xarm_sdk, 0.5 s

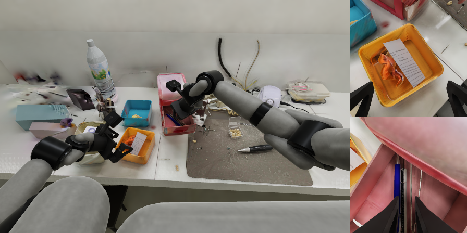R 552 50 154, 32 36 -87, 64 -77 -8, 19. L 439 251 129, 50 -50 -71, -71 -71 0, 89. Base. Camera 65 60 647, 70 0 -72, -1 -100 -1
right.set_servo_cartesian([551.7, 50.4, 154.0, -174.6, -28.7, 37.0])
right.set_gripper_position(178)
left.set_servo_cartesian([438.8, 251.5, 128.9, 179.7, -44.9, -44.9])
left.set_gripper_position(840)
base.move(0.0, 0.0, 0.0)

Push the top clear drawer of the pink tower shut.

right.set_servo_cartesian([547.6, 51.7, 193.6, -173.8, -31.2, 38.6])
right.set_gripper_position(244)
left.set_servo_cartesian([438.6, 251.3, 128.8, 179.6, -44.9, -44.9])
left.set_gripper_position(839)
base.move(0.0, 0.0, 0.1)
